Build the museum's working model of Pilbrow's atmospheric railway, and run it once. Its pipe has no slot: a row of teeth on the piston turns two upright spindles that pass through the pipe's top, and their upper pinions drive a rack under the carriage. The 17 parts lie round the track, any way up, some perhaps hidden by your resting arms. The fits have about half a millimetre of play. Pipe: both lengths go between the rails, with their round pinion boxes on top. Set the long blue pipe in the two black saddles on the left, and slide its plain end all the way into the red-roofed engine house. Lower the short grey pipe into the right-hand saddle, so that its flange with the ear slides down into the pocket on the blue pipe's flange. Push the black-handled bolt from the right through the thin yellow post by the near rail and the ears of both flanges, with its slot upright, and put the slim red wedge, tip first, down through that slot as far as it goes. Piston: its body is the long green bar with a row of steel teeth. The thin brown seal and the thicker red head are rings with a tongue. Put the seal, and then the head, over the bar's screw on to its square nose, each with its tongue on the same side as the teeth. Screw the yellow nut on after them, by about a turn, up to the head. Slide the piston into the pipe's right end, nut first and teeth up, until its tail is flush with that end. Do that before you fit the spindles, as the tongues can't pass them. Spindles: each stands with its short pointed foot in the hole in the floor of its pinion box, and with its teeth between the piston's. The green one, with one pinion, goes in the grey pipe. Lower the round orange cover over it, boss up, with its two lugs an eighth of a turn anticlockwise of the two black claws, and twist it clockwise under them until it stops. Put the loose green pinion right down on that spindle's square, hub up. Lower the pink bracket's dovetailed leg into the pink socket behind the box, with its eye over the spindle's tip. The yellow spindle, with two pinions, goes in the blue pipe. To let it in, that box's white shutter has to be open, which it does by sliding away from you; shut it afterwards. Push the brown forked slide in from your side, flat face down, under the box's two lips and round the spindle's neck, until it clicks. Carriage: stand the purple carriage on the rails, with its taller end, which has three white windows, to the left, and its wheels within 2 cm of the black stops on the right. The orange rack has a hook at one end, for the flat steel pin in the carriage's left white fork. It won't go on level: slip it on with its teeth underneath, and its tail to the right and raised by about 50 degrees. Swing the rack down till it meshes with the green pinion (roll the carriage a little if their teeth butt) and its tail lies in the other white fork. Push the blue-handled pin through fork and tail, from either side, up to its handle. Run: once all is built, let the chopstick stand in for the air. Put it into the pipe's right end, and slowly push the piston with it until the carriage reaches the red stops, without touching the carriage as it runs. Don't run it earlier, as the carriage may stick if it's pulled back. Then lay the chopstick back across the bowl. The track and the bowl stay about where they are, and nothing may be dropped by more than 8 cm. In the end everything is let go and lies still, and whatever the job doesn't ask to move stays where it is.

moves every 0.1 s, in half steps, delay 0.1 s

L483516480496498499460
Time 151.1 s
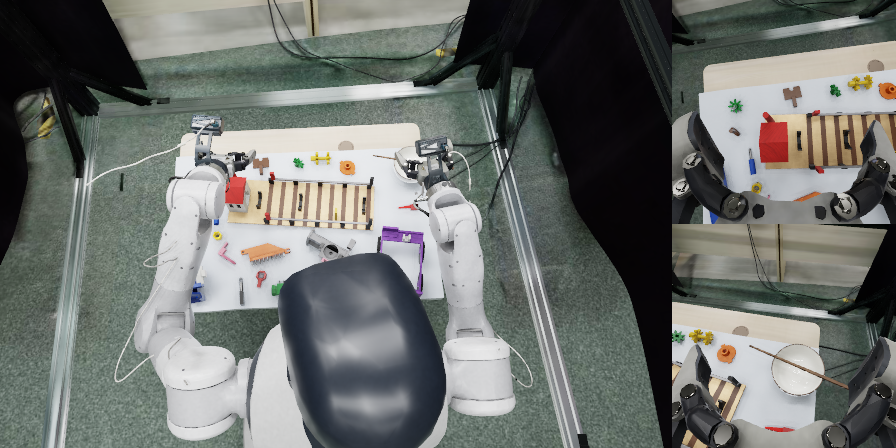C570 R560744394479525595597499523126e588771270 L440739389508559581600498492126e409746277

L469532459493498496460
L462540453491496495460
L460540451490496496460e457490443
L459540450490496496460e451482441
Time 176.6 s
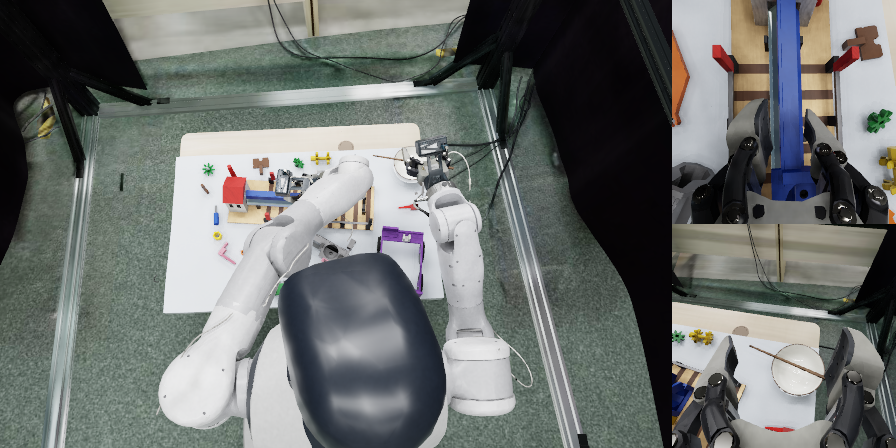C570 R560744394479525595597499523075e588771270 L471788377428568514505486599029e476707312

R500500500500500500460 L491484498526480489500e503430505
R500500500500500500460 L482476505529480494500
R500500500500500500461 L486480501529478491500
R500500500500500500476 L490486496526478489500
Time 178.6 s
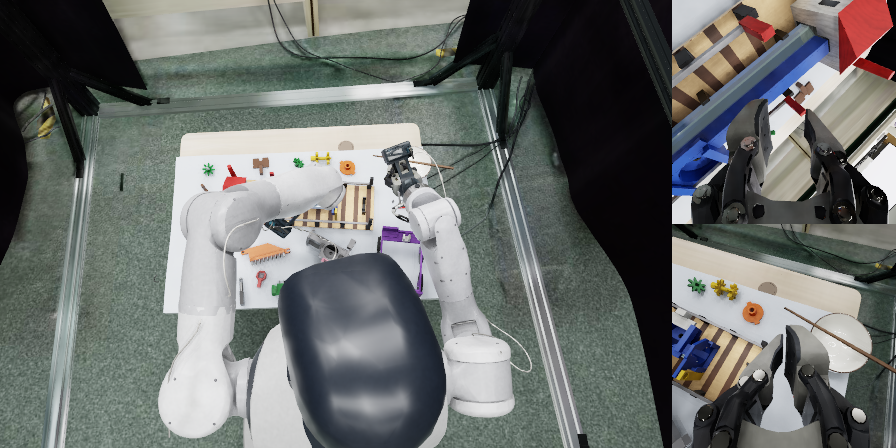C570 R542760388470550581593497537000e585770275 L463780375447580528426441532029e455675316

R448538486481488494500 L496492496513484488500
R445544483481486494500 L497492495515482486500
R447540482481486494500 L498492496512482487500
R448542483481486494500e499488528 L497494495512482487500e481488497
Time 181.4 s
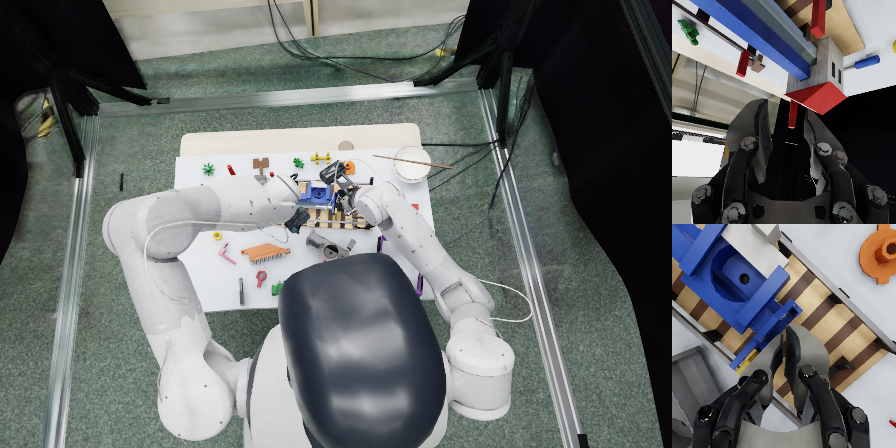C570 R509794377460583539577507563000e583760294 L455771371474587541430512429029e432659308

hold
L497494500504488490500
L493490499509474481500
L489488498511470478500
L491490495511472478500
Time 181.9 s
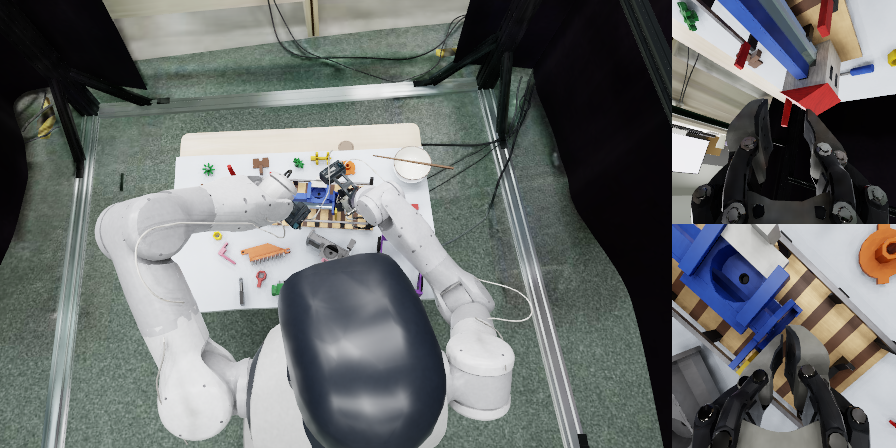C570 R509794377460583539577507563000e584760294 L454770370476588542441522422029e429659306

Re515488510 L491490495511474478500
Re518486513 L494490495510474477500
R504502501 L494492495508472475500
L493492496508472475500
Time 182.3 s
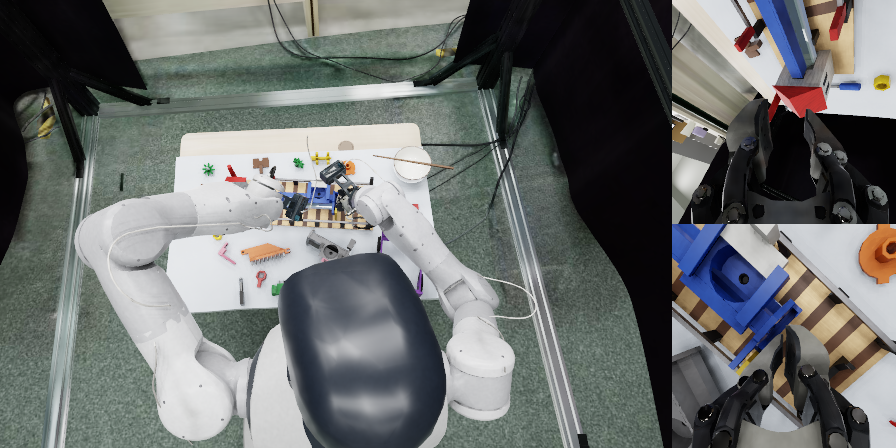C570 R509794377460583539578507563000e586759296 L453768370482588545463536415029e421659303

L491490495508472475500e452514482
L491490495507472477500e452516482
Re512488511 L493494493506472476500
Re513486512 L494496495506472476500
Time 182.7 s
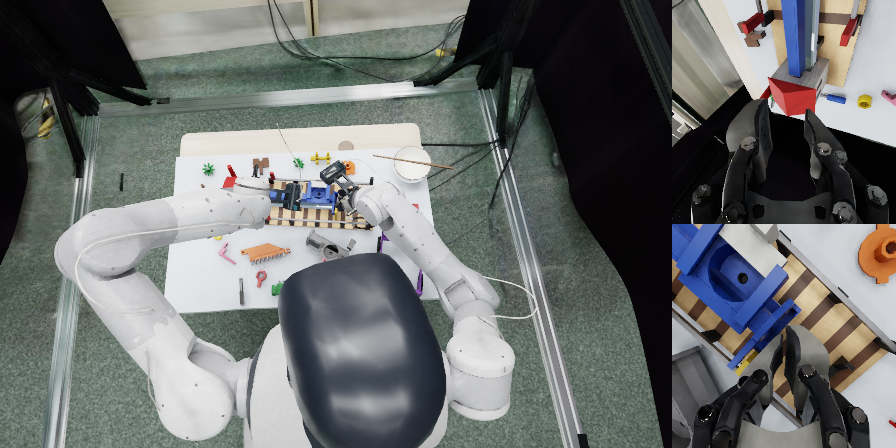C570 R509794376460583539578508563000e586758296 L451766369488587547489546412029e412661299

L493494493506472476500
L493494493506472476500
L493494493504472474500
L493494493504472474500
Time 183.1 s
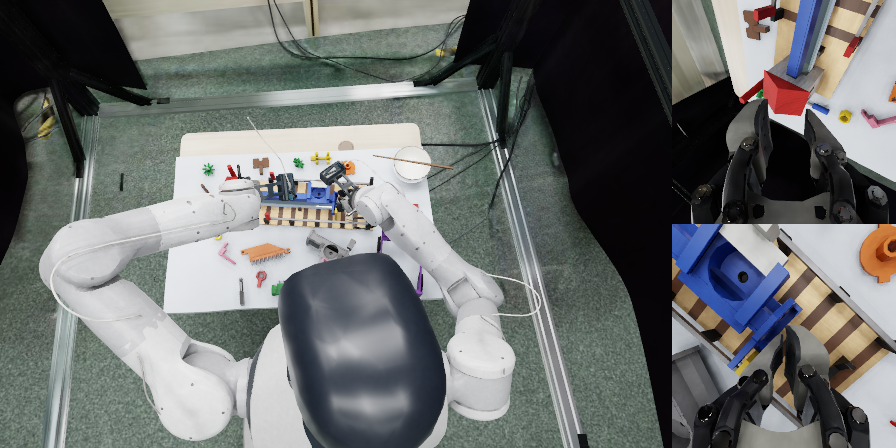C570 R509794376460583539578507563000e588757297 L449764368493587549516550415029e405663295

Re508488509 L493494493504472474500
Re509486511 L493494493503472473500
L494494495503472473500
L493494496501472474500
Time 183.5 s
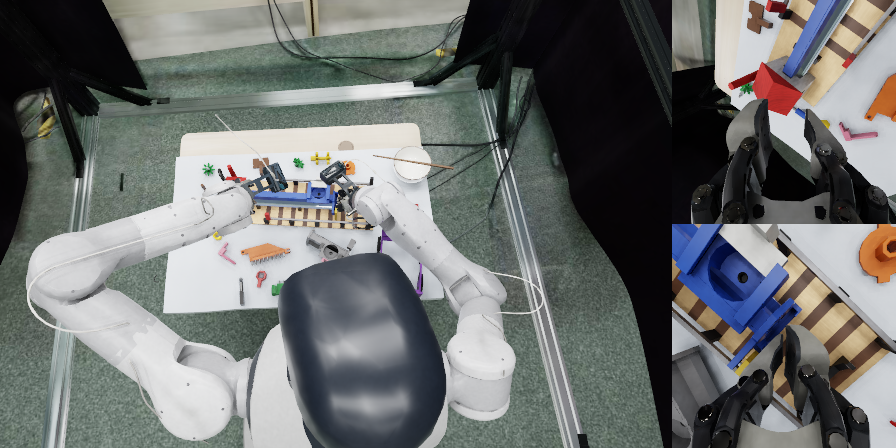C570 R509794377460583539578508563000e589756298 L448763367499586551540547421029e399666291

L494494495501474474500e464530474
L493492496503474473500e464532471
L493494493500472473500
Re508488509 L494494495500472473500
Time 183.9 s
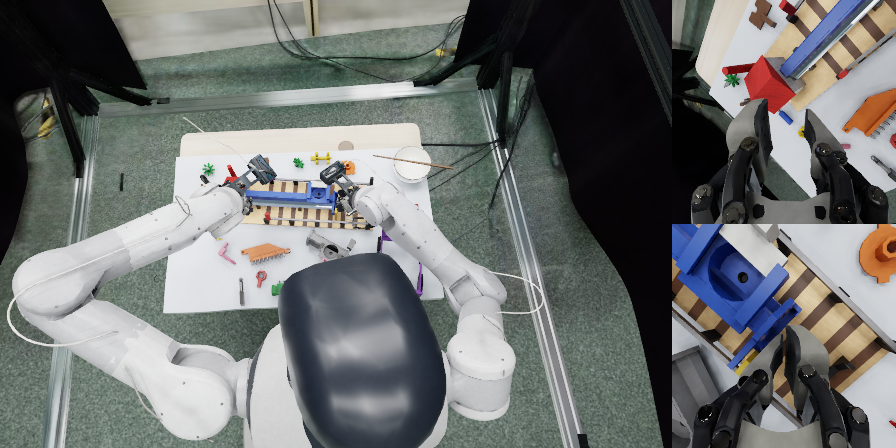C570 R509794377460583539578507563000e590755298 L446761366505585553566537434029e392671285

Re509488511 L493492496500474473500
L491492495500474473500
L493492496500472473500
L494494495497472473500
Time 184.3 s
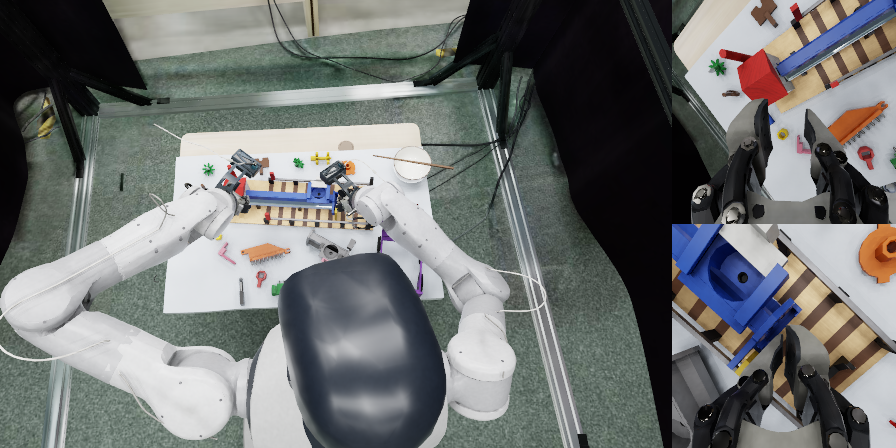C570 R509794377460583539578507563000e591754299 L444759365511583554584522450029e387675279

L491494495497474473500
L490492496498474475500
L490492496497474473500
Re506490508 L493492496497474473500e483526471
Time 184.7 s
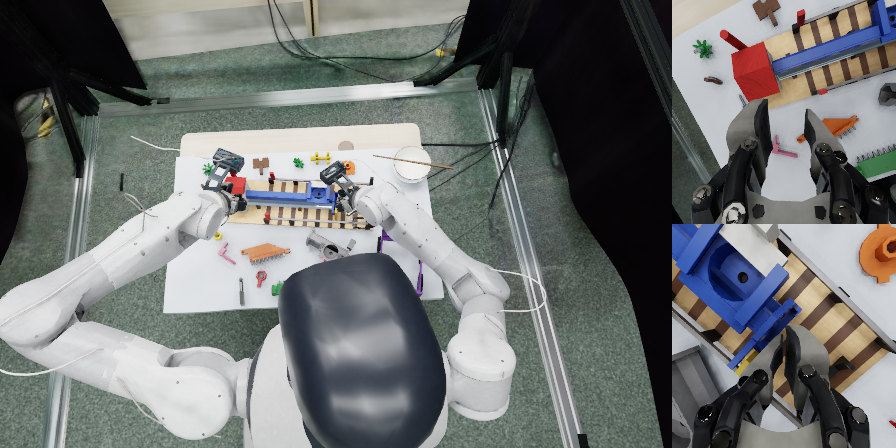C570 R509794377460583539578507563000e591754299 L442758364516582555594503467029e384679274

Re506488508 L490492496497472473500
L493492496496474472500
L491492498496474472500
L489492498494474473500
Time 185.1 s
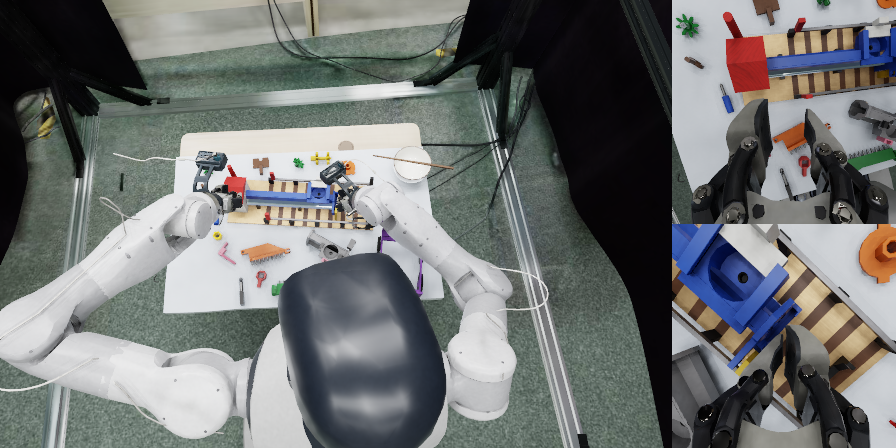C570 R509794377460583539578507563000e592753300 L441756364522580556598483486029e381683269

L487494497494474473500
L487492499494474473500
L490496499496486486500
L494500500
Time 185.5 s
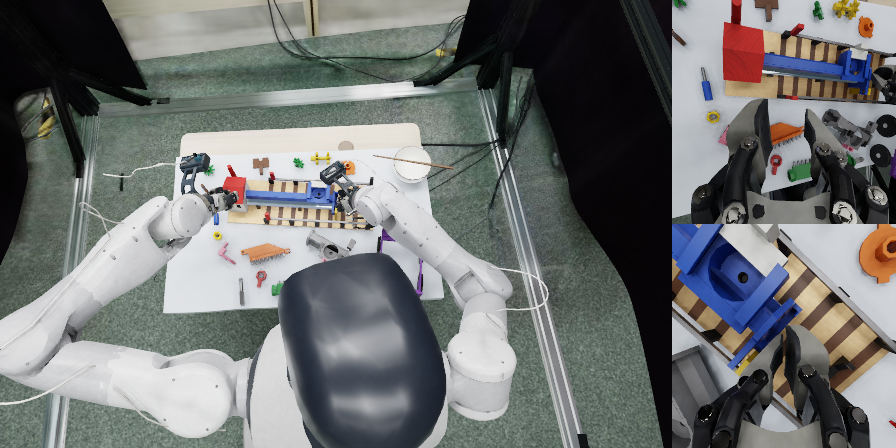C570 R509794377460583539578507563000e592753300 L440754363527578556593465504029e379685264

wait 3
R493500502
R487498502
R483500501
R486500501
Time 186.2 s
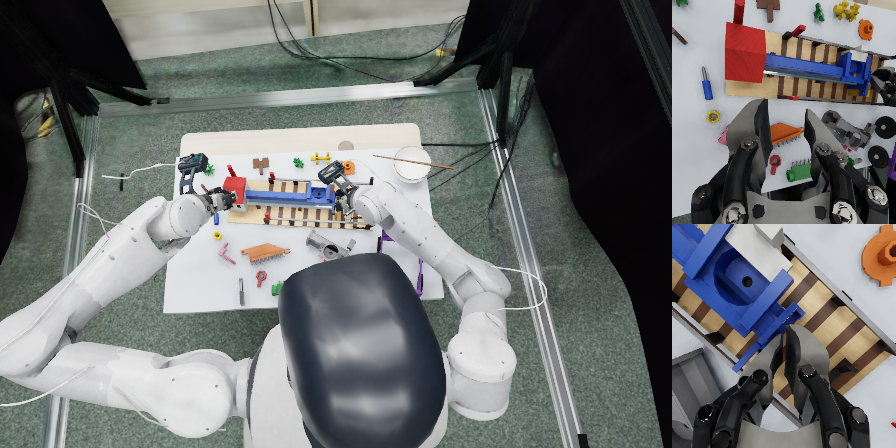C570 R508794377460583539578508563000e591753301 L439754363527578557593464505029e379685264

R484502500
R483500501
R483502501
R483502501
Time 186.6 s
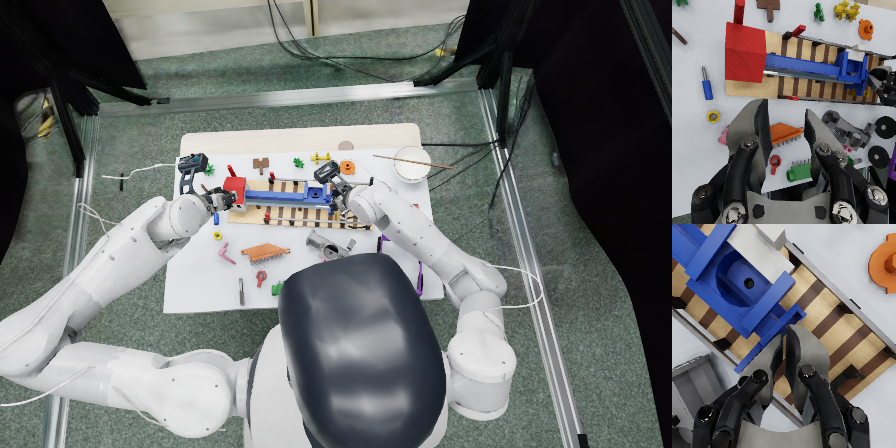C570 R505794377460583539578507563000e589753301 L439754363527578557593464505029e379685264

R484502500
R500500500
R500500500500500500500
hold
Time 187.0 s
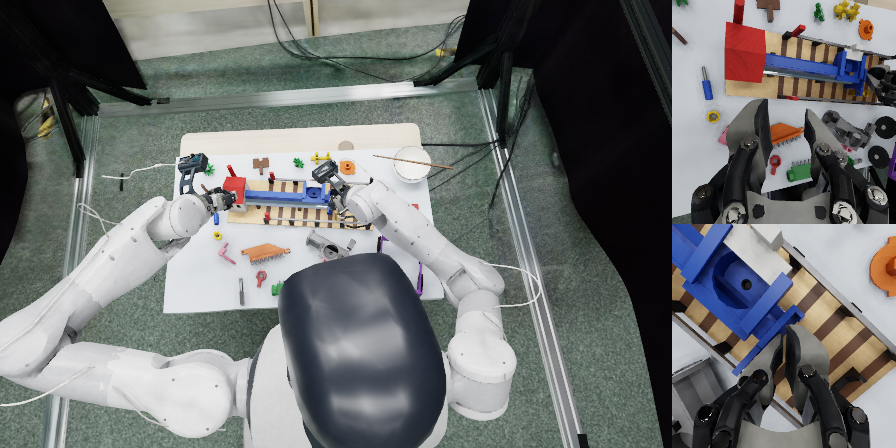C570 R504794377461583540578507562000e588753302 L439754363527578557593464505029e379685264

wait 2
R502480494
R508458488500498497500
R505464497
R501484501
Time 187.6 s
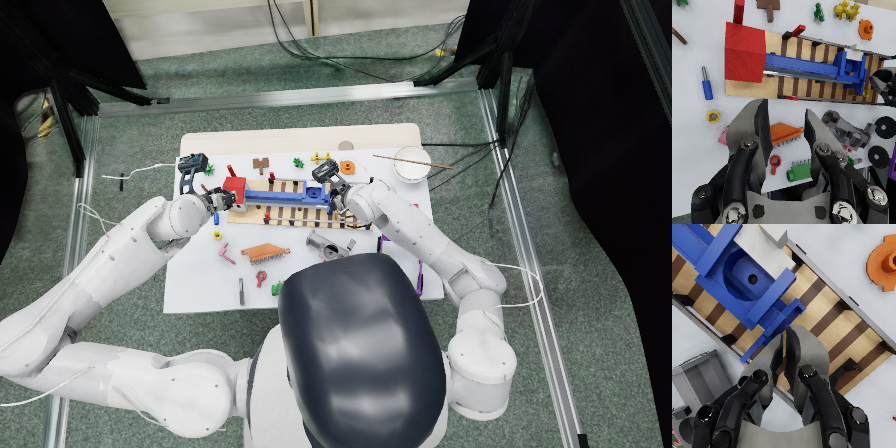C570 R505791376462584539578506562000e588752302 L439754363527578557593464505029e379685264

hold
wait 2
R496492472494490492539
R488480444491482484539
R483476456496482486529
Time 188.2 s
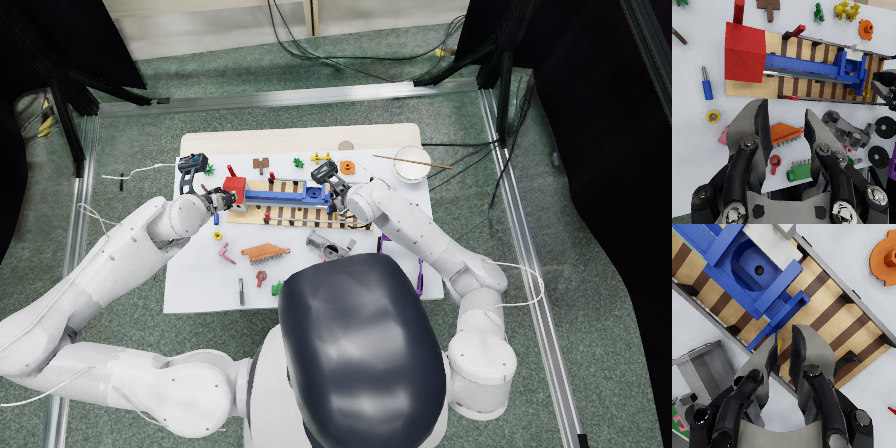C570 R505788372464587535575505566019e589750304 L439754363527578557593464505029e379685264

R477480453498482487509e500466527
R478486440493478483500e499458534
R485486454495482485500
R482488454495482488500
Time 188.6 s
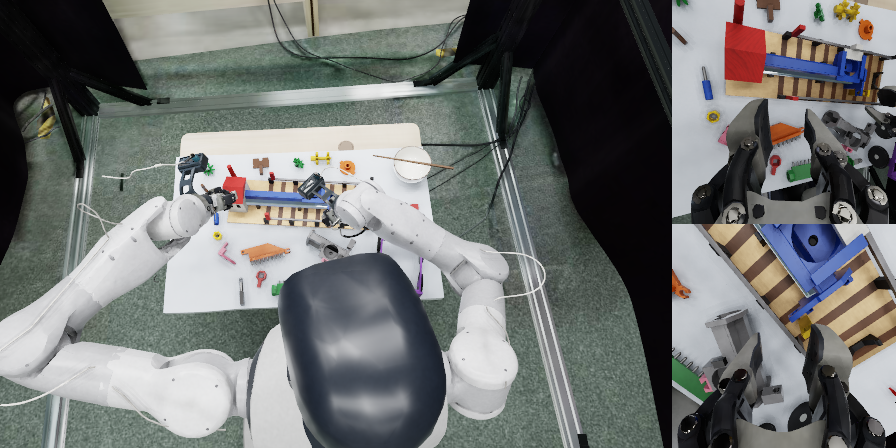C570 R501785361469591526566501575038e588744309 L439754363527578557593464505029e379685264

R477490442494478486500
R476492449495480488500e488458529
R479498460495484490500e492456527
R487502470498486490500
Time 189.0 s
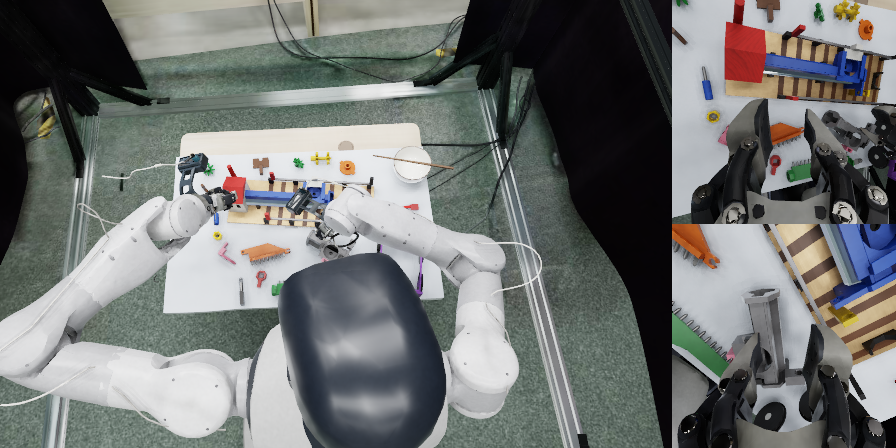C570 R497784351474595518556500583038e585739313 L439754363527578557593464505029e379685264

R488504471497488492500
R489504474497490495500
R492502485498494496500e498468517
R495508493e502464515
